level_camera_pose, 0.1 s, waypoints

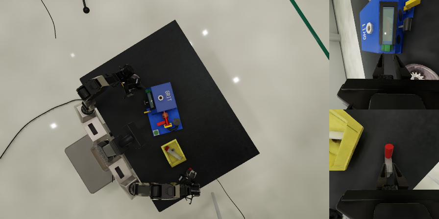R 156 1424 -385, 19 93 33, 86 0 -51, 18. L -157 1336 217, 68 65 -35, -73 65 -21, 29. Camera 1459, 0 100 6, 100 0 0
R539856154519593533586500449018 L461834304568565465427565479029

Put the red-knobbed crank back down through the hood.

R539850154519592533587500450000 L461834304568565466427566480029
